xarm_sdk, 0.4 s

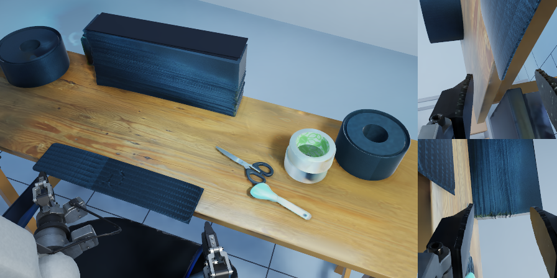R 467 132 71, 83 56 1, 5 -10 99, 41. L 476 549 20, 69 69 -23, -17 -15 -97, 42. Camera 122 -6 785, 61 24 -75, 36 -93 0
right.set_servo_cartesian([467.2, 131.6, 71.1, 89.2, -6.4, 124.0])
right.set_gripper_position(348)
left.set_servo_cartesian([475.6, 548.8, 20.3, -103.4, 0.7, -45.2])
left.set_gripper_position(352)

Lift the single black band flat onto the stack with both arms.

right.set_servo_cartesian([474.8, 174.9, 11.8, 90.0, -0.3, 126.4])
right.set_gripper_position(340)
left.set_servo_cartesian([479.5, 554.2, 14.4, -102.1, 0.0, -44.8])
left.set_gripper_position(345)
